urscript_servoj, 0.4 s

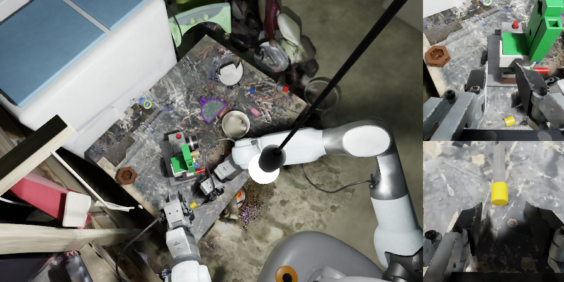R joints -120 -56 65 85 93 -4 -32, 591 -64 47, 25 65 -72, 94 -35 1, 43. L joints 103 61 -78 -93 -132 23 -5, 643 -16 265, 60 -51 -62, -65 -76 0, 27. Camera 483 17 1099, 17 -28 -94, -85 -53 0
servoj([-2.0965, -0.9796, 1.1258, 1.4854, 1.6221, -0.0715, -0.5564]) # right
rq_move(137) # right
servoj([1.8034, 1.0652, -1.3672, -1.6227, -2.2987, 0.3959, -0.0792]) # left
rq_move(181) # left

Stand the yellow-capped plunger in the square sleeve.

servoj([-2.1910, -1.0547, 1.1542, 1.4151, 1.6534, -0.0608, -0.5409]) # right
rq_move(136) # right
rq_move(180) # left
